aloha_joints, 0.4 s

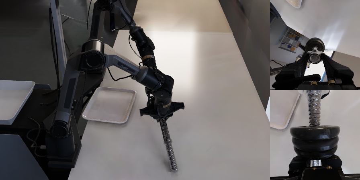R joints 10 110 -70 35 57 -115, 342 -142 80, -1 43 -90, 97 22 10, 22. L joints -25 107 -49 72 -53 111, 309 -24 142, 22 -90 -38, 80 39 -45, 46. Camera 327 -1155 841, -7 84 -53, 100 8 0
[-0.442, 1.863, -0.859, 1.257, -0.926, 1.945, 0.46, 0.169, 1.913, -1.217, 0.606, 0.989, -2.006, 0.22]

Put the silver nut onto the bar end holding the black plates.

[-0.422, 1.839, -0.837, 1.259, -0.940, 1.943, 0.30, 0.172, 1.902, -1.236, 0.628, 1.020, -1.999, 0.00]
